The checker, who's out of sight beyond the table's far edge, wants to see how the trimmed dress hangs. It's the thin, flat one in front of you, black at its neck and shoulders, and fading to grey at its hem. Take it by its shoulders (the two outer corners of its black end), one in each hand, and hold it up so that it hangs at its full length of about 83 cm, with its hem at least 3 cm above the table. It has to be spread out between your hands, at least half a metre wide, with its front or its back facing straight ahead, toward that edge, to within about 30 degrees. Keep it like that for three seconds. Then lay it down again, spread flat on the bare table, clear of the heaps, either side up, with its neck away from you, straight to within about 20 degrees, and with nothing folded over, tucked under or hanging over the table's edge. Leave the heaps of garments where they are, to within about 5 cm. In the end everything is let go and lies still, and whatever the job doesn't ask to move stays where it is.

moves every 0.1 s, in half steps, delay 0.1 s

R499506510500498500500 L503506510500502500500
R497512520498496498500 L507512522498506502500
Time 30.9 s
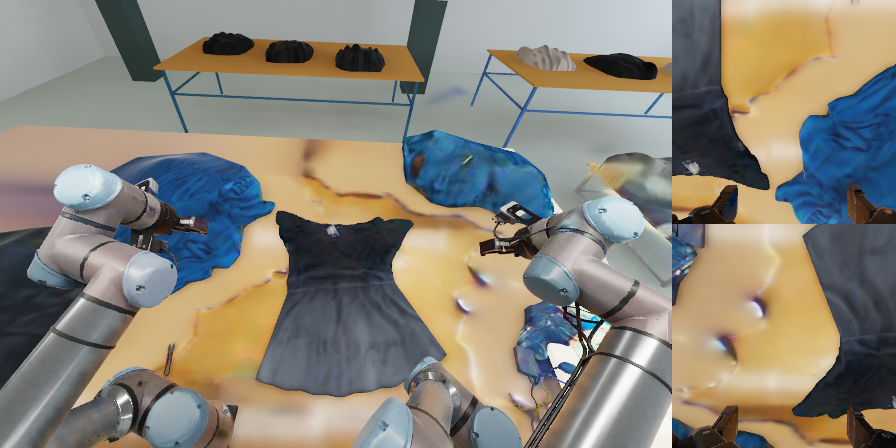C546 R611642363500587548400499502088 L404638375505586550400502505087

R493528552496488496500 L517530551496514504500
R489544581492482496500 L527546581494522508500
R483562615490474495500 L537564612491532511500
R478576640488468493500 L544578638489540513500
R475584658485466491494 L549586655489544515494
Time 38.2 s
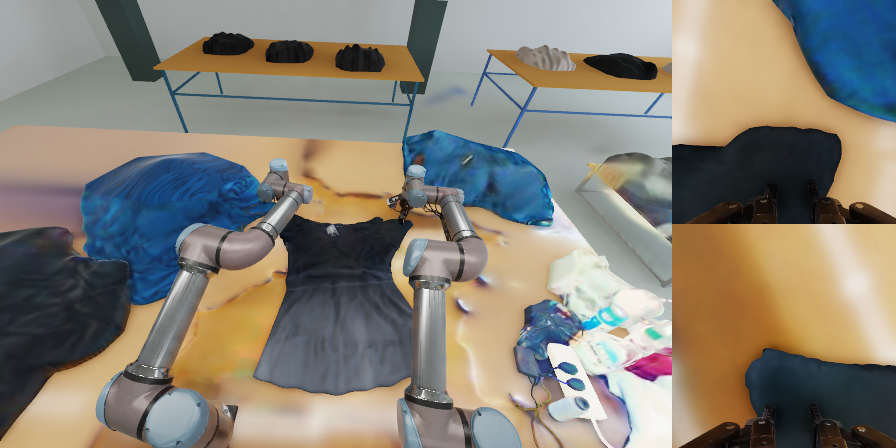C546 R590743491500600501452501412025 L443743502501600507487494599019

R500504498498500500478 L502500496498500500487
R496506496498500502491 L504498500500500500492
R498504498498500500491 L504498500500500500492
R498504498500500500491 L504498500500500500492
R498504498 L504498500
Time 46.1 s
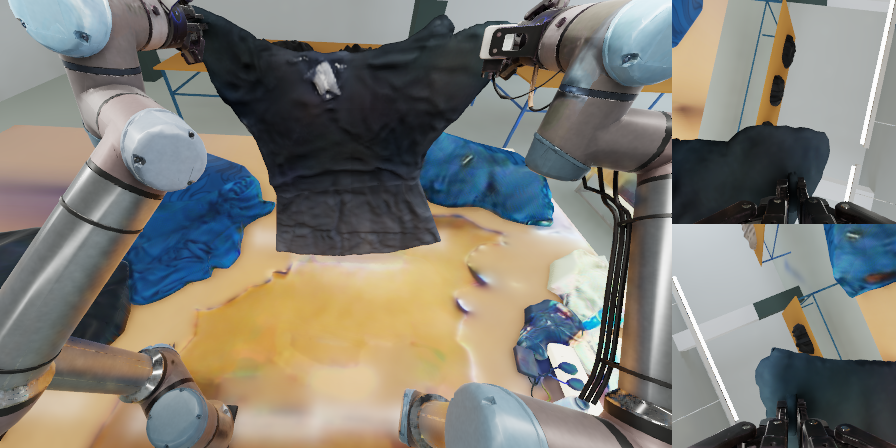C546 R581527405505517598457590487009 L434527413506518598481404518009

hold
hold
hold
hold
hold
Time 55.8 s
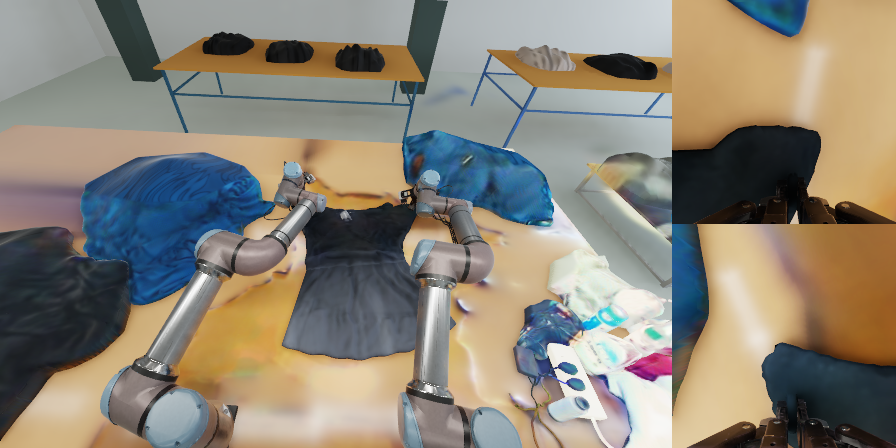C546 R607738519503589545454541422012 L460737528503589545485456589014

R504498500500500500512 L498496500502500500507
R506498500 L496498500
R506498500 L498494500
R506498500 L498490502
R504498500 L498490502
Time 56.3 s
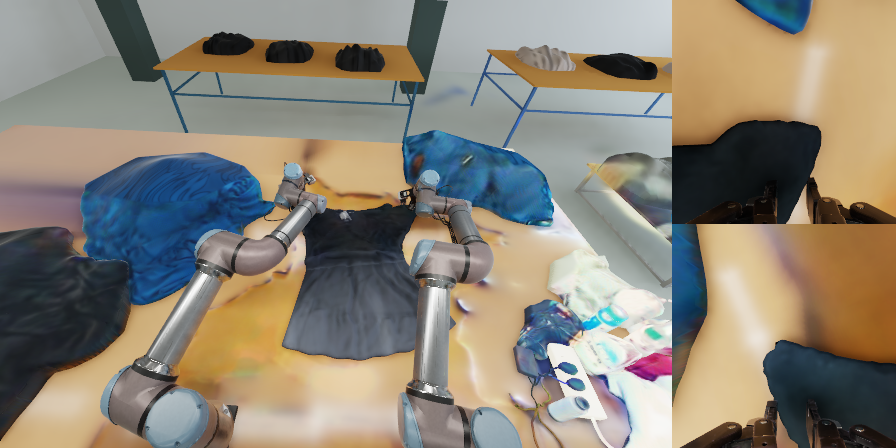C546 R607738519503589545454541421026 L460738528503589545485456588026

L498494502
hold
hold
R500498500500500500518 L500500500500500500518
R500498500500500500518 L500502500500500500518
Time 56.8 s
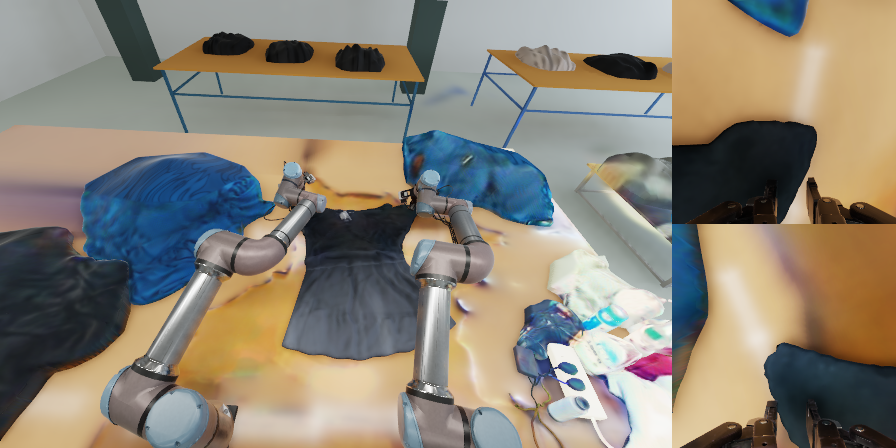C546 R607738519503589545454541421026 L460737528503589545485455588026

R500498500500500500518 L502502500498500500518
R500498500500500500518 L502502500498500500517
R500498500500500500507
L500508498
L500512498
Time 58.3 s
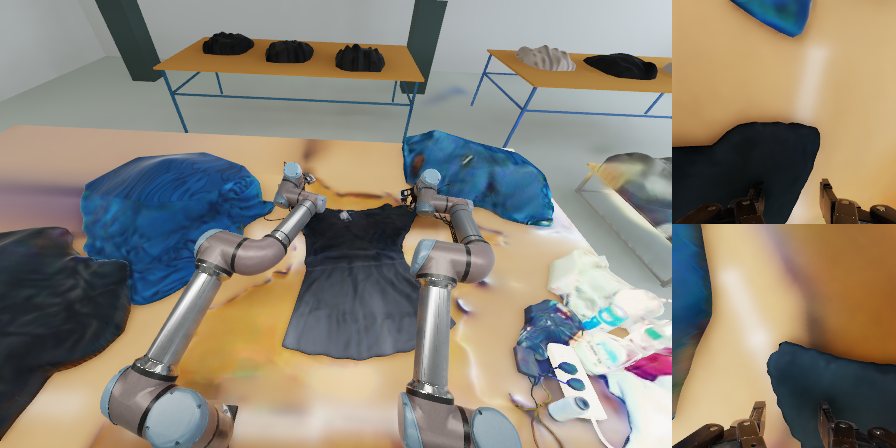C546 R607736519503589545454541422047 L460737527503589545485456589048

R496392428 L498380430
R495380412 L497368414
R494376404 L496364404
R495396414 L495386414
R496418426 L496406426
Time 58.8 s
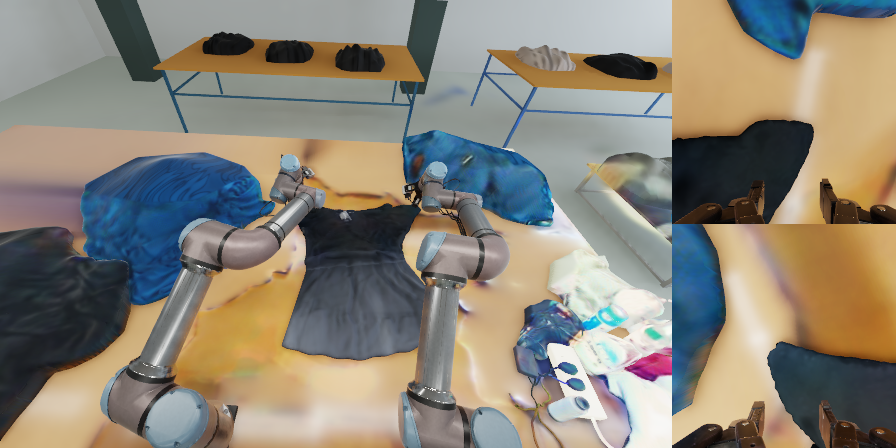C546 R606720508503589545454541421048 L460721517503589545485456589048

R497448448 L497436450
R498470468 L498458468
R499486482 L501474482
R500494492 L501484490
R500498496 L502488496
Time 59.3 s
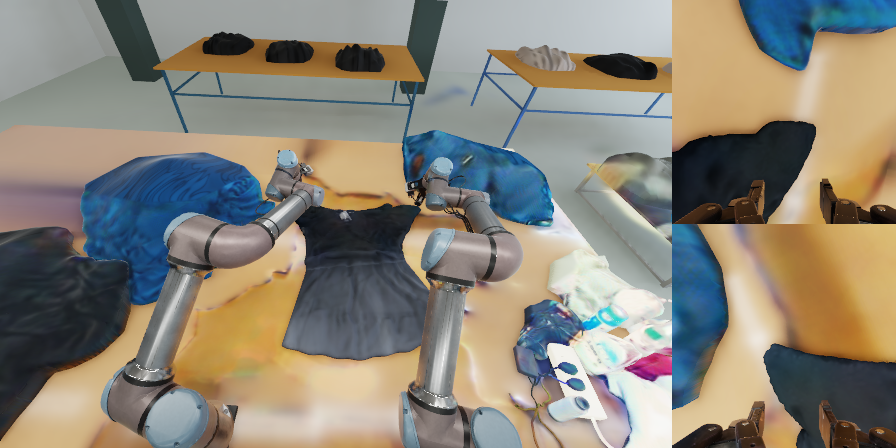C546 R606711501503589545454541421048 L459712510503589545485456589048

L502490498
L500492500
L500494500
hold
hold
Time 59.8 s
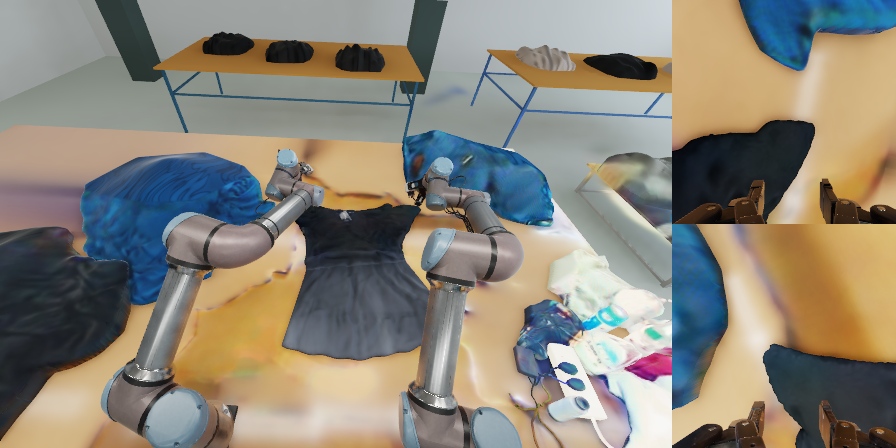C546 R606711501503589545454541421048 L459711509503589545485456588048

hold
hold
hold
hold
hold
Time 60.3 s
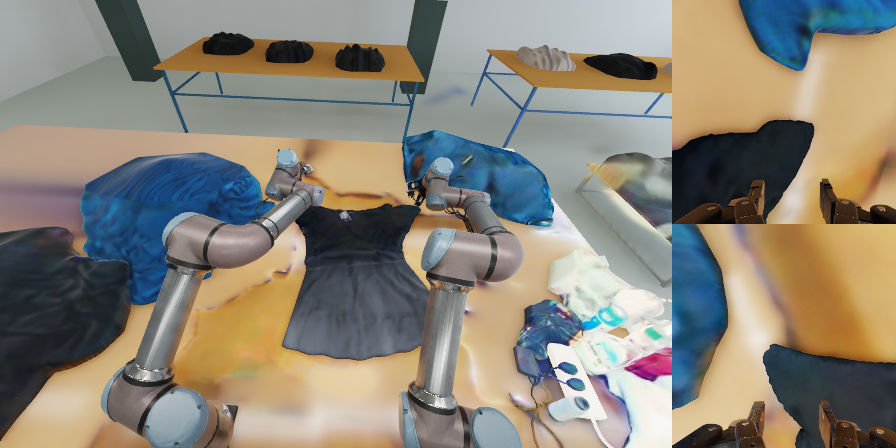C546 R606711501503589545454541421048 L459711509503589545485456588048

hold
hold
hold
hold
hold
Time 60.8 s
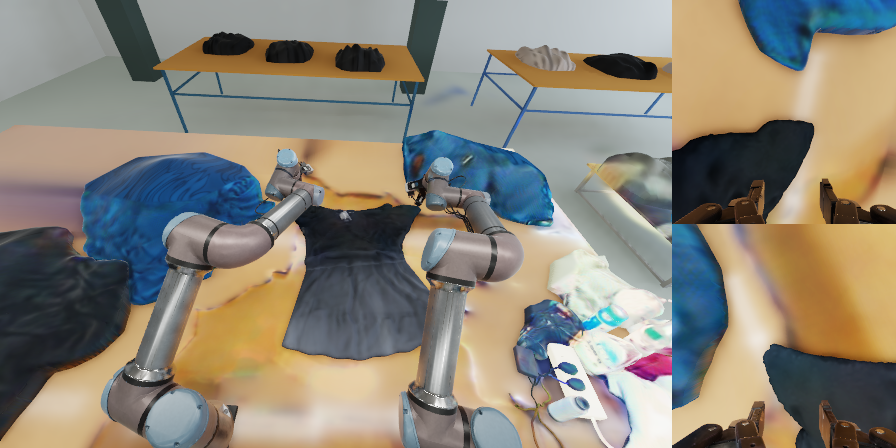C546 R606711501503589545454541421048 L459711509503589545485456588048

hold
hold
hold
hold
hold
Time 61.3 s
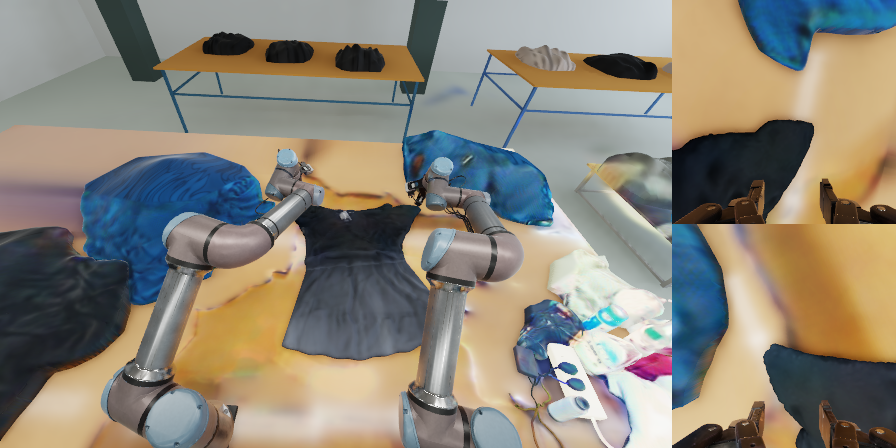C546 R606711501503589545454541422048 L459711509503589545485455588048

done
